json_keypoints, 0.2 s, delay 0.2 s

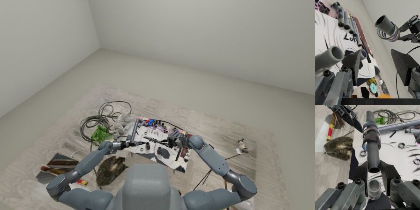R 462 -83 197, 28 77 -57, 94 -34 -1, 19. L 474 59 165, 22 -96 -18, -52 -27 81, 46. Camera -88 -18 1243, 68 -3 -74, 0 -100 3
{"right": {"points": [428.6, -175.6, 264.9, 443.7, -76.1, 196.7, 480.3, -89.4, 196.5]}, "left": {"points": [447.3, 173.7, 186.5, 456.5, 49.7, 191.9, 490.9, 67.5, 138.3]}}

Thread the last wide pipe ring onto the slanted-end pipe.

{"right": {"points": [426.2, -183.1, 217.5, 452.2, -84.9, 152.9, 470.9, -91.9, 152.9]}, "left": {"points": [454.5, 171.0, 237.8, 451.2, 52.2, 200.4, 487.5, 84.5, 154.4]}}
